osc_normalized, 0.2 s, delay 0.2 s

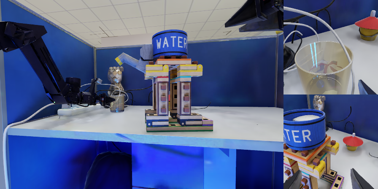R 258 -247 266, 88 47 -11, 47 -88 0, 56. L 633 156 73, 65 -76 -8, -76 -65 0, 85. Camera -54 -23 124, 100 1 -4, 1 -100 -1

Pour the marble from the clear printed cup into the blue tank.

[-0.002, -0.002, 0.000, 0.000, 0.000, 0.000, -0.30, 0.055, -0.082, -0.016, 0.003, 0.005, -0.008, -0.95]
